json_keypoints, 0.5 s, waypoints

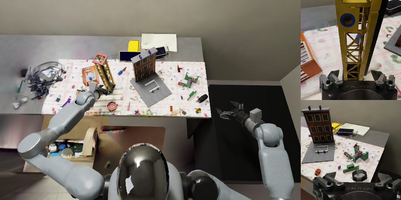R 417 -435 246, 75 34 -57, 40 -92 -2, 101. L 658 268 49, 67 -26 -70, -36 -93 0, 79. Camera -1 -19 1221, 43 -1 -90, -2 -100 0
{"right": {"points": [327.4, -475.7, 314.9, 393.0, -379.6, 247.7, 441.2, -490.6, 245.0]}, "left": {"points": [578.2, 298.4, 132.8, 640.6, 221.5, 48.9, 675.9, 314.0, 48.8]}}

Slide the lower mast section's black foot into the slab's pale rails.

{"left": {"points": [583.7, 296.8, 126.8, 646.1, 220.4, 42.8, 681.2, 311.6, 42.7]}}
